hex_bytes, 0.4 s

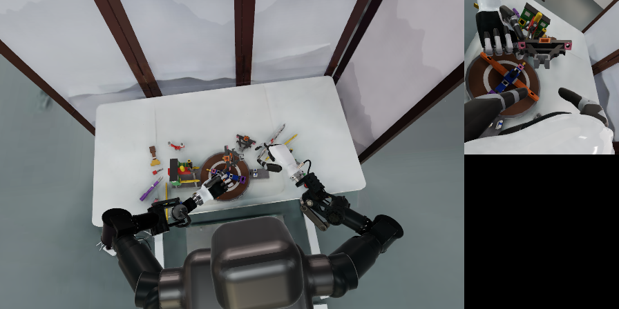R 80 1002 381, -86 49 12, -18 -52 84, 34, tips -31 128 185, -36 177 193, -34 130 137, -57 133 135, -75 133 133. L -31 1055 348, 50 -66 56, 29 73 62, 14, tips 46 132 180, 52 163 188, 48 129 136, 70 130 131, 89 132 128. Camera 1244, -1 93 36, 100 2 0

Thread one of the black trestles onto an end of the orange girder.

83F80F8908008008009218008008008008008008008008008008008008008008007FB7F87FE85071C7E7FFF800800800800800800800800800800800800800800800
